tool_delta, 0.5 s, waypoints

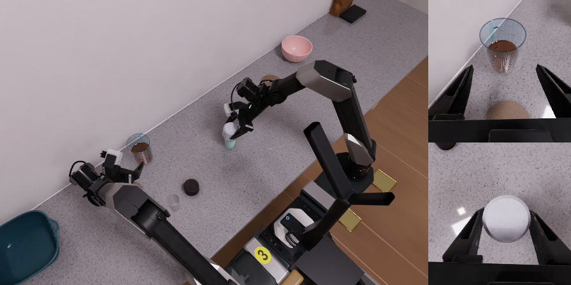R 65 918 651, -61 77 -18, -28 1 96, 60. L -294 908 507, 25 42 87, 96 1 -28, 93. Camera 1024, 0 84 54, 100 0 0

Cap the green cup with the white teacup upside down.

R493501510500500501494 L501499500500499499501
